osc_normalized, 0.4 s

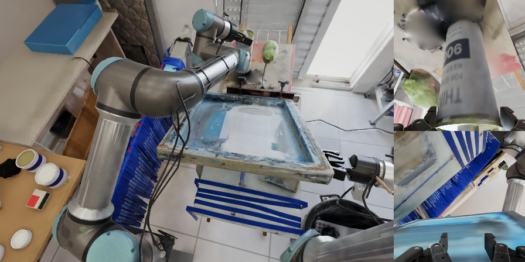R 375 -154 175, 13 99 -12, -77 17 62, 55. L 949 99 158, 63 -44 -64, 58 82 0, 87. Camera 58 16 775, 49 24 -84, 25 -96 -13

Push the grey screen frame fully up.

[0.000, 0.000, 0.000, 0.000, 0.000, 0.000, -0.27, 0.007, -0.007, -0.006, 0.000, 0.000, 0.000, -0.09]
